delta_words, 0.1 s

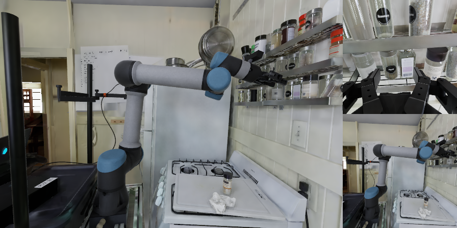R 461 -115 623, 96 29 4, 4 2 -100, 58. Camera 461, 0 7 100, 100 -4 0

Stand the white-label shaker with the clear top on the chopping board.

R right 1 down 23 away 77 tipnear 1 tipleft 6 open 1
